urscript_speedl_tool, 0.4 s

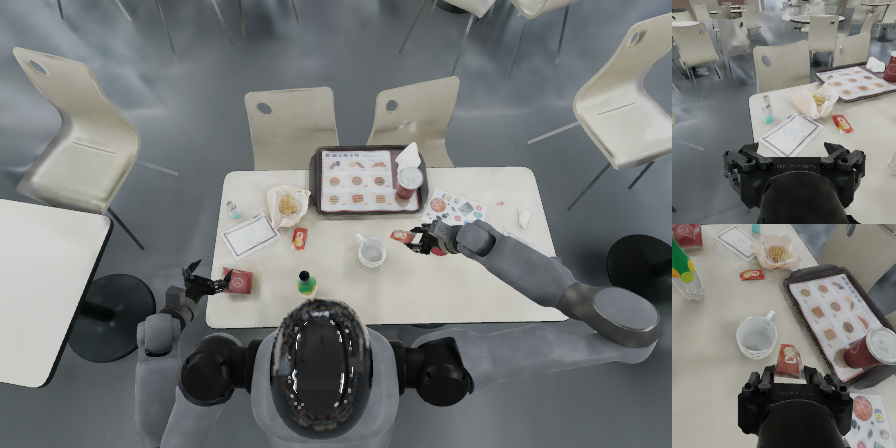R 240 1201 414, -41 85 33, 41 -15 90, 45. L -357 1189 323, 23 59 77, 96 1 -29, 102. Camera 1363, 1 93 36, 100 -1 0

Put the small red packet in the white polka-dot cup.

speedl(in_tool([0.093, -0.058, 0.027, 0.21, -0.25, -0.61]), a=5) # right
rq_move(160) # right
speedl(in_tool([0.000, 0.000, 0.000, 0.00, 0.00, 0.00]), a=5) # left
rq_move(0) # left
